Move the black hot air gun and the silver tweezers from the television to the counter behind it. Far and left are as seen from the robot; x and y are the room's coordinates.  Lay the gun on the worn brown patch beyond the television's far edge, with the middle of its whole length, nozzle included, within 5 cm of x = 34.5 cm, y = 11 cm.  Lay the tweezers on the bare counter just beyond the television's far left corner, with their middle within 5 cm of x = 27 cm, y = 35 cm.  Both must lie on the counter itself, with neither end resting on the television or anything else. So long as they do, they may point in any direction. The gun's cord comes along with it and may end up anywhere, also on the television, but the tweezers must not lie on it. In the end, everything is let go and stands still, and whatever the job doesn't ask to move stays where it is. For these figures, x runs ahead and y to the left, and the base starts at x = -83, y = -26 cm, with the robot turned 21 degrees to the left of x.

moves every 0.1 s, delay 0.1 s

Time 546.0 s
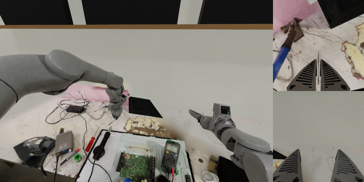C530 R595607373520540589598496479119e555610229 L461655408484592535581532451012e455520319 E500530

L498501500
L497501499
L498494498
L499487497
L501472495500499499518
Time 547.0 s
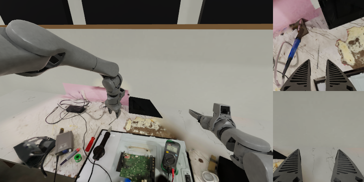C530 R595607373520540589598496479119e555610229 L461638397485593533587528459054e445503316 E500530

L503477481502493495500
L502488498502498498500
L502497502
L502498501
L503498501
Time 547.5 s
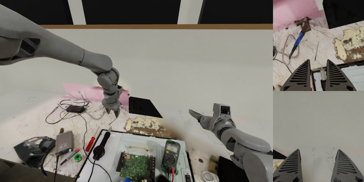C530 R595607373520540589598496479119e555610229 L462631391487593533591524467054e435495311 E500530

L502499501
hold
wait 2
L499501499e499500500
L492504494500499500500e493498498
L484508487501497500500e485496495
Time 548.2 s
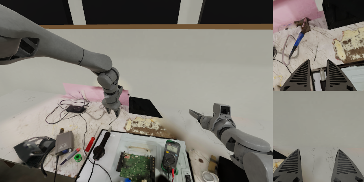C530 R595607373520540589598496479119e555610229 L462631390488593534591524467054e434495311 E500530

L478511479502496500500e478495492
L478512470501495498500e473494489
L480513462501494497500e470494486
L484512457501493496500e469495484
L491510453500493495500e470496483
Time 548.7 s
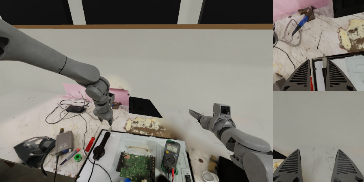C530 R595607373520540589598496479119e555610229 L452637376487593534594522475054e423493306 E500530

L497508453500493495500e472498483
L502506457500494495500e476499485
L504504466500495495500e482500488
L503501480500497497500e489500492
L501500493e495500497
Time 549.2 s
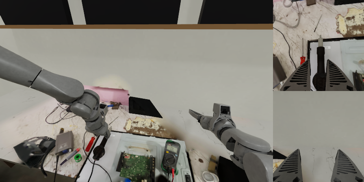C530 R595607373520540589598496479119e555610229 L452641355491594533598514485054e412492299 E500530

L499500499
L498501500
L498501500
L498501500
L498501500
L498501500
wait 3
L500506500
L500512500
L500516500499500499500
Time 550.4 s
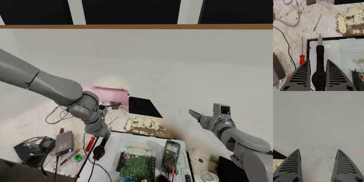C530 R595607373520540589598496479119e555610229 L452642354492594533598514485054e411493299 E500530

L501517500
L501517500
L501517499
L502513499
L501510499
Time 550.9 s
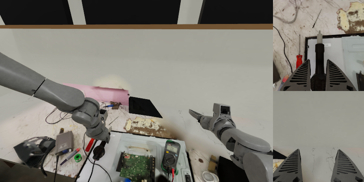C530 R595607373520540589598496479119e555610229 L452649355492594533598513485054e411497302 E500530

L501509500
L501506500500500500460
L502503500500500500460
L501501501500500500464
L501501500500500500470
